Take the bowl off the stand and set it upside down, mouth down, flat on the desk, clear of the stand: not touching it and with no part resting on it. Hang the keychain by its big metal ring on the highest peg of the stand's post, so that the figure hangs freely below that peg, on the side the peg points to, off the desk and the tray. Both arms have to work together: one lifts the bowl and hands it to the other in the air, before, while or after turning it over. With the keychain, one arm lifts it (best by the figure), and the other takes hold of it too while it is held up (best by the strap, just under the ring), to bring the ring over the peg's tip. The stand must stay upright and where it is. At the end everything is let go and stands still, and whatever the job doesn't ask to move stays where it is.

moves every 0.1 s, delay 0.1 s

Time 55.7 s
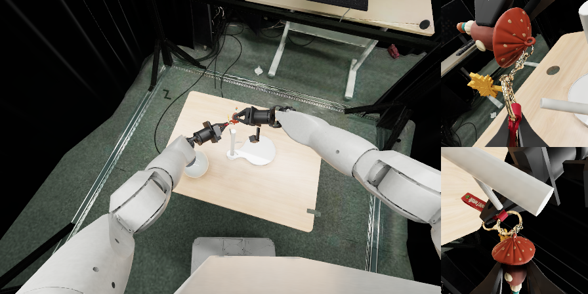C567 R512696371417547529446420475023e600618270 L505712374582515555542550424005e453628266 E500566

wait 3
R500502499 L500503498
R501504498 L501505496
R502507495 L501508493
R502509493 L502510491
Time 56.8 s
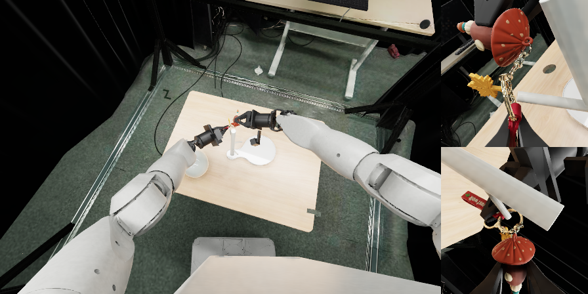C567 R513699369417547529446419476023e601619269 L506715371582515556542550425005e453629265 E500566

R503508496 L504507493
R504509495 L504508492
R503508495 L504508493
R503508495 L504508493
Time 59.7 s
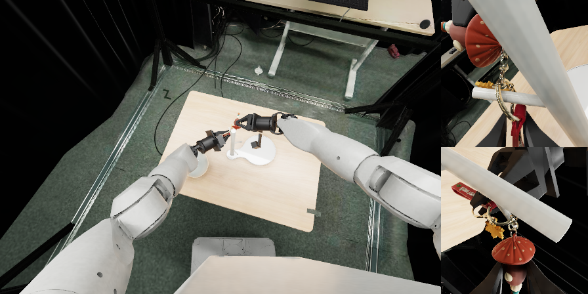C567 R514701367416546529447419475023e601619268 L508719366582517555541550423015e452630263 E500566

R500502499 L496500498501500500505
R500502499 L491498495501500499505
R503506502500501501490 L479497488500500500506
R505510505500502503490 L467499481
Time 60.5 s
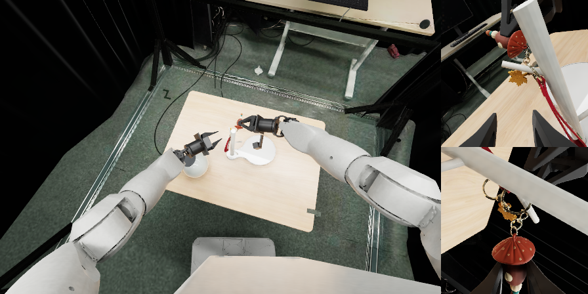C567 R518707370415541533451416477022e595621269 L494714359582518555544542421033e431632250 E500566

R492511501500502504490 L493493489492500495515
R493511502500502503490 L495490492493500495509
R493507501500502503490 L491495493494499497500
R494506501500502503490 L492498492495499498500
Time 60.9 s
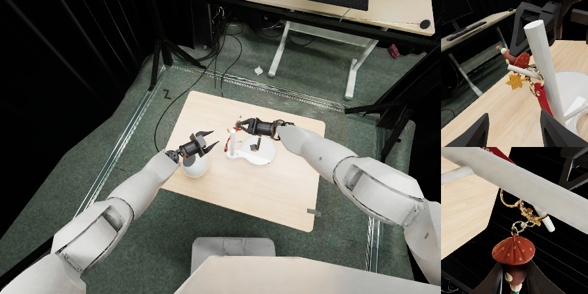C567 R516711370414537536454414478022e587623269 L492710356583518553547531417048e423632245 E500566

R497505501 L492500493496499498500
R495505501500501502490 L494500494496500498506
R495506501500501503490 L495499495496500498506
R494506502500502503490 L496497496496500498500e497503491
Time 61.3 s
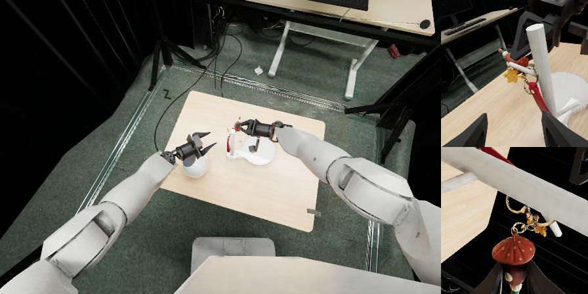C567 R515713370414534537456413479023e583623270 L489709354583519553548525416051e420631242 E500566

R493505502 L495498496497500499500e498504491
R494501502 L497502496
R496500501 L502506495
R499499502 L502505497
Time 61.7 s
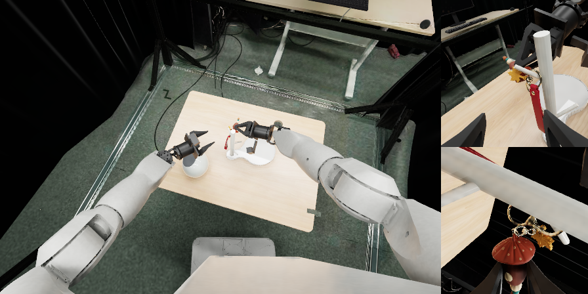C567 R514715370414533539458411481022e577624270 L487706354583519553549522416053e418632240 E500566

R500499502 L501503499
R500500502 L501503499
R499499502 L501503499
L501503499
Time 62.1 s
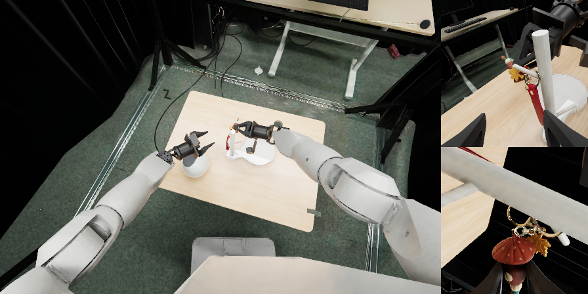C567 R513715370414533539458412481022e577624270 L487707353583519553549522416053e418632240 E500566

L500502499
hold
L500502500
L500502500
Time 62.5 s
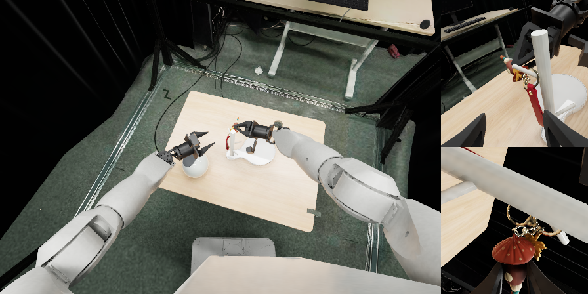C567 R513715370414533539458412480022e577624270 L487707353583519553549522415053e418632240 E500566

hold
R500502500
R500502500
L500502500
R501502500
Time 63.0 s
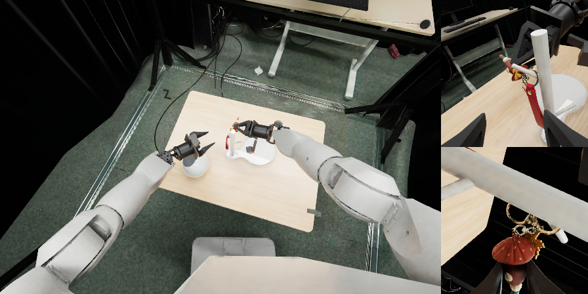C567 R513714370414532539458411480022e577624270 L487707353583519553549521415053e418632240 E500566

R501502500
R500502500
R500503499
R500502499
R500502500
R500502500
R500502499
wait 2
R500502499
R500502500
R500502500
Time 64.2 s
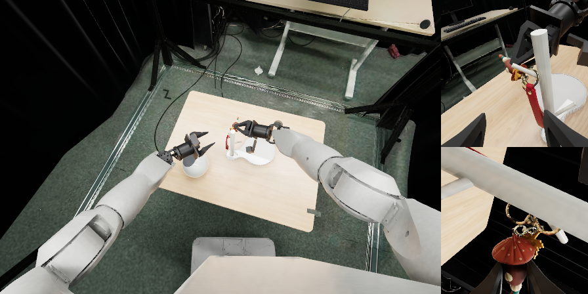C567 R513714370414533539458412480022e577624270 L487707353583519553549521415053e418632240 E500566

hold
R500502500
hold
hold
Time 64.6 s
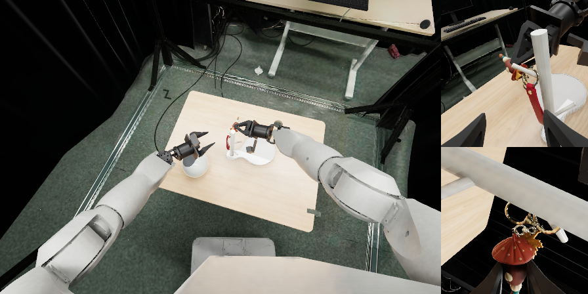C567 R513714370414532539458412480022e577624270 L487707353583519553549521415053e418632240 E500566

R500502500
R500502500
hold
hold
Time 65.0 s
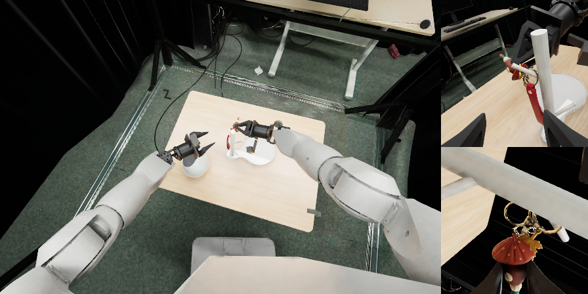C567 R514714370414533539458412480022e577624270 L487707353583519553549521415053e418632240 E500566

hold
hold
hold
hold
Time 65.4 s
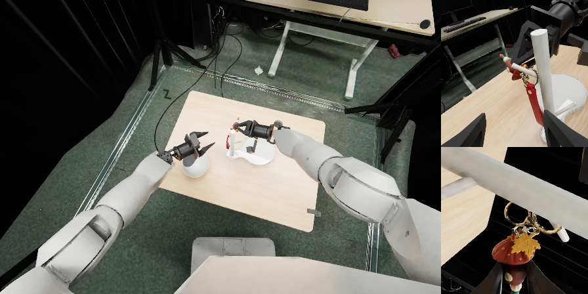C567 R514714370414533539458412480022e577624270 L487707353583519553549521415053e418632240 E500566

hold
hold
hold
hold
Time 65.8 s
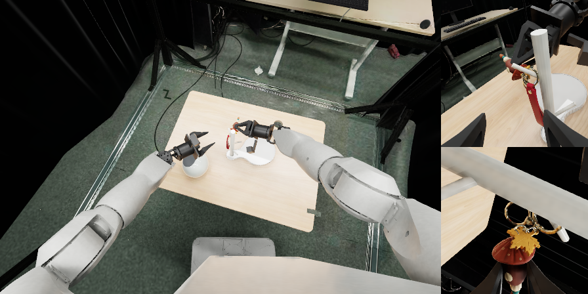C567 R514714370414533539458412480022e577624270 L487707353583519553549521415053e418632240 E500566

hold
hold
hold
hold
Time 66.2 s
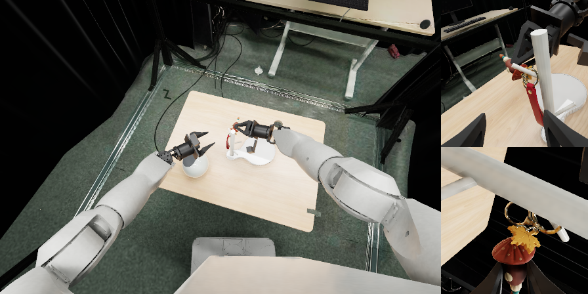C567 R514714370414533539458412480022e577624271 L487707353583519553549521415053e418632240 E500566

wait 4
R500501500500500501514
R500502500500500501514
R500502500500500500513
hold
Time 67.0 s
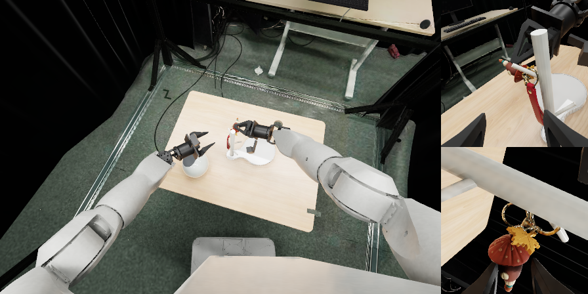C567 R514714370414532539458411480033e577624271 L487707353583519553549521415053e418632240 E500566

hold
R502502500
R502502500
R501502500500500500515
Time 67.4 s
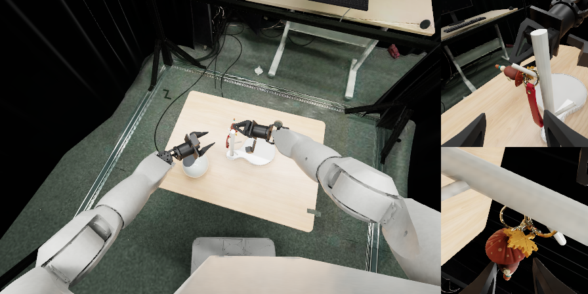C567 R513714370413532539459411480034e576624271 L487707353583519553549521415053e418632240 E500566

R501502500500500500515
R501502501500500500509
hold
hold
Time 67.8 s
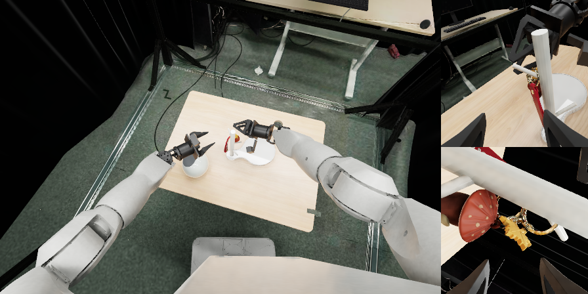C567 R514714371413532539459411480048e576624271 L487707353583519553549521415053e418632240 E500566

R498501499
R503500498
R509499497
R525497496
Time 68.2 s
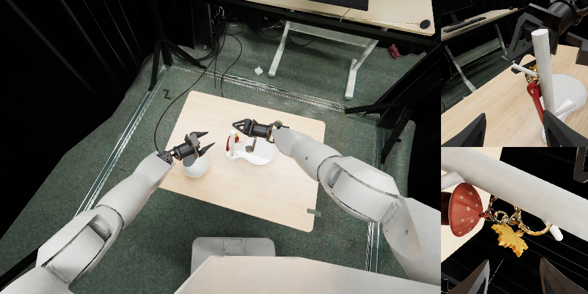C567 R512712371413530538460411479048e578623270 L487707353583519553549521415053e418632240 E500566

R539497495
R551488496499509499500
R550481499499514499500
R536481496500511500500e555502470
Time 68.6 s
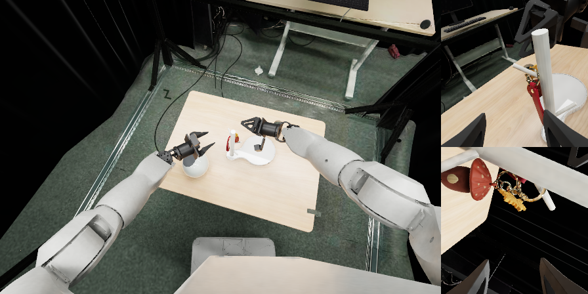C567 R524708371415532543457412481048e593623266 L487707353583519553549521415053e418632240 E500566

R529486493499509500500e542501474
R525490495499508500500
R513496497500505500500
R505501496
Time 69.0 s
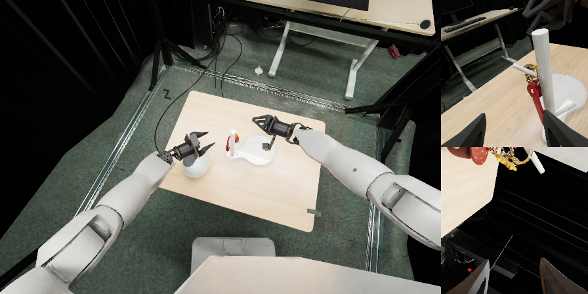C567 R534701370421532553455412486048e608623257 L487707353583519553549521415053e418632240 E500566

R500503497
R501503498
R502504499
R501504499
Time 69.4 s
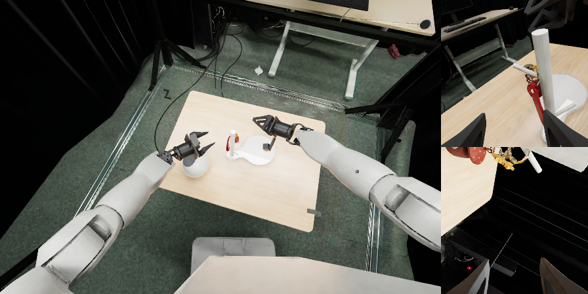C567 R534701370421531553455412486048e609623256 L487707353583519553549521415053e418632240 E500566

R501503499
R501503499
R501502500
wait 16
R496509496499497500493
R491517491499495500493
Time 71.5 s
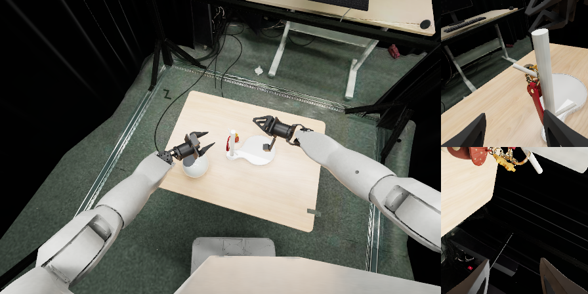C567 R534701369421531553456411487047e608624256 L487707353583519553549521415053e418632240 E500566

R487527485500492500479
R480529483500490500484
R482524487500492500492
R482522490500493500485
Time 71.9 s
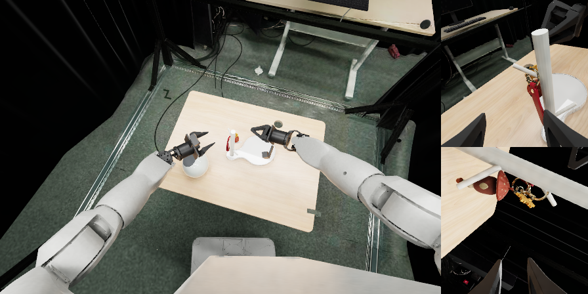C567 R531712363417532545457411483024e602625259 L487707353583519553549521415053e418632240 E500566

R482524488500491500485
R487524490500492499492
R481520493500494500500
R479518497500495500500
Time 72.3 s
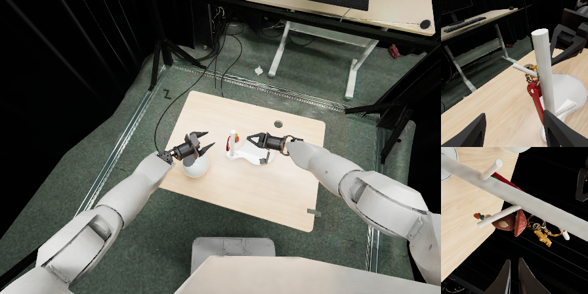C567 R526721358412532536459411479008e589626263 L487707353583519553549521415053e418632240 E500566

R483512500500497499500
R480506505
R480504508
R490505508
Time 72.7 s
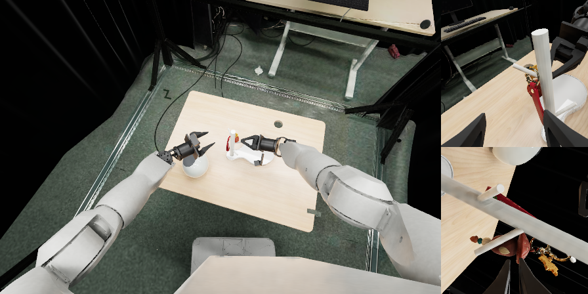C567 R520725358411532533460411478008e574626267 L487707353583519552549521415053e418632240 E500566

R485502507 L501502499
R491503507e489505505 L499503499
R494503507e481502507 L498504499
R493500509
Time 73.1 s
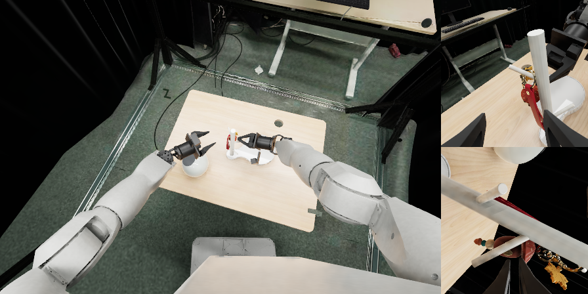C567 R518729362411533532459412478008e570630272 L488710354583519552548521415053e418636241 E500566

R487496509
R488499505
R492501503
R494501504
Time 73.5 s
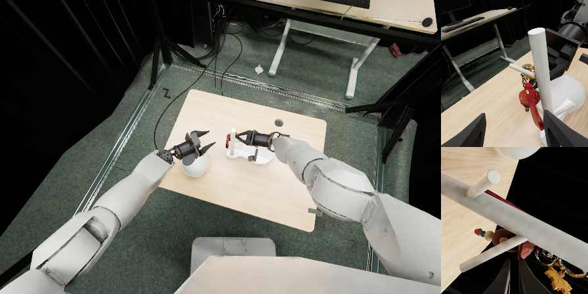C566 R510727363412533534459412478008e560629271 L484709354584519551547521414053e411636241 E500566

R495501505
R495500504
R496499502
R498500501
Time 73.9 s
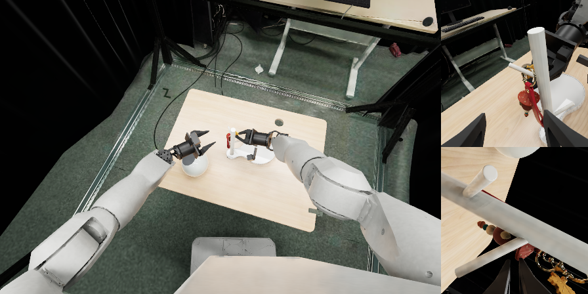C566 R509726364412533534459412478008e558628272 L484708354584519551547521414053e411636240 E500566

hold
hold
hold
hold
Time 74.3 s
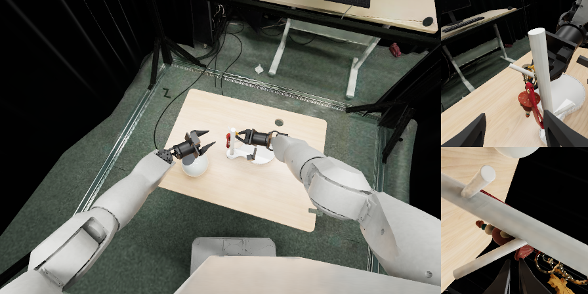C566 R509726364412533534459412478008e558628272 L484708354584519551547521414053e411636240 E500566

hold
hold
hold
hold
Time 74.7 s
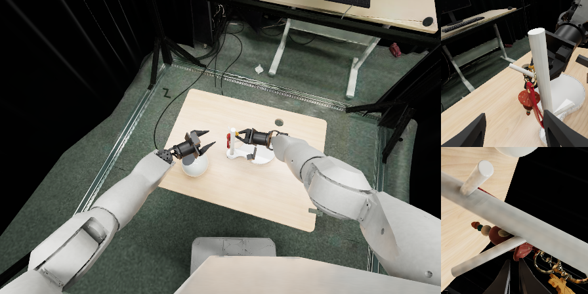C566 R509726364412533534459412478008e558628272 L484708354584519551547521414053e411636240 E500566

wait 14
R503501502
R506500503
R513498506
R518496509
R525492511500502500500
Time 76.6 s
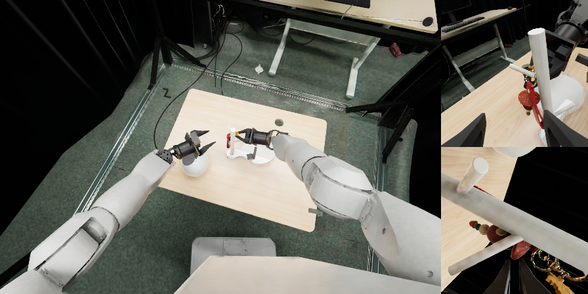C566 R509725365411532533459411478008e561628272 L484708354584519551547521414053e411636240 E500566

R529489511500504499500
R534482509500506500513e579504484
R540480505500508500513e580503478
R537483501500508500513e566502479
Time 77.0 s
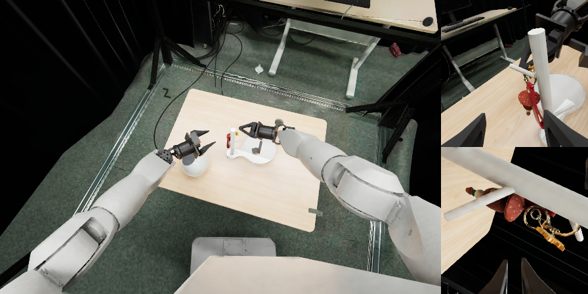C566 R516719369413532537459411479016e577628271 L484708354584519551547521414053e411636240 E500566

R531485500500506500507e552501481
R521492499500503500505e530501489
R511500499
R501503498
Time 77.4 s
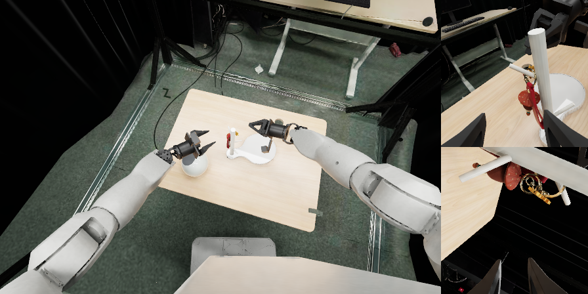C566 R526714370415532542457412482025e593627265 L484708354584519551547521414053e411636240 E500566

R497503498
R499503498
R500503498
R501503499
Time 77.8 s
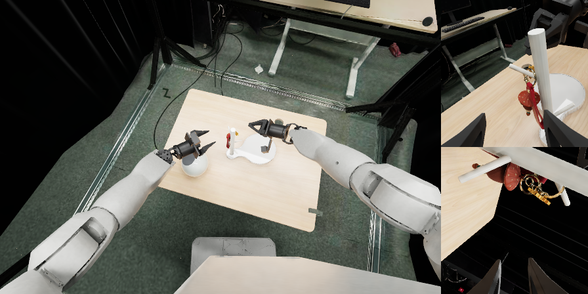C566 R525714369415532542458411482026e593627265 L484708354584519551547521414053e411636240 E500566

R501503499
R501502500
R501502501
hold
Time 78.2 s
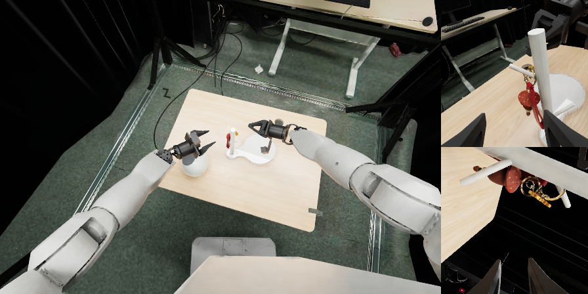C566 R525714369415532542457411482026e593628265 L484708354584519551547521414053e411636240 E500566

hold
hold
hold
hold
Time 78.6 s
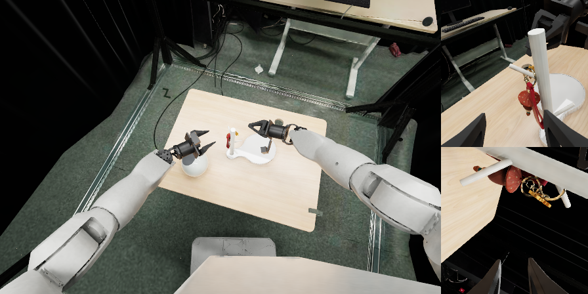C566 R525714369415532542457411482026e593628265 L484708354584519551547521414053e411636240 E500566

hold
hold
hold
hold
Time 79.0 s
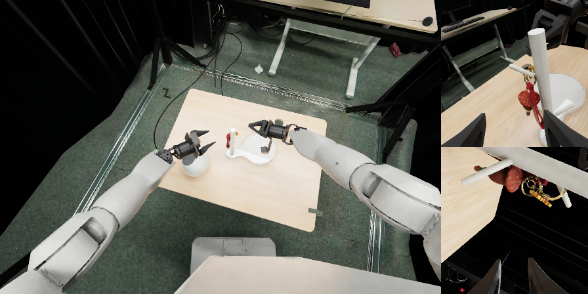C566 R525714369415532542457411482026e593628265 L484708354584519551547521414053e411636240 E500566

hold
hold
hold
hold
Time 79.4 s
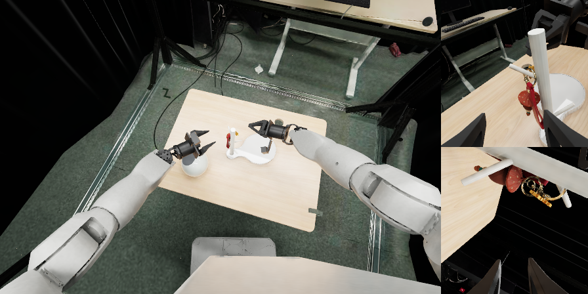C566 R525714369415532542457411482026e593628265 L484708354584519551547521414053e411636240 E500566

done
